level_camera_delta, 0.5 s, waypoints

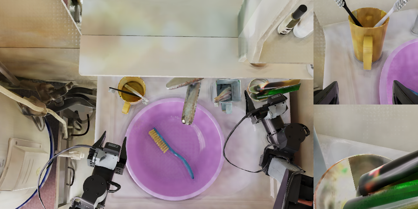R 302 1082 228, -33 13 94, 94 -4 34, 72. L -130 1031 78, 23 32 92, 96 7 -26, 57. Camera 1139, -1 99 17, 100 1 0

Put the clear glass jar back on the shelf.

R501473490499499500493 L500500499500501500501
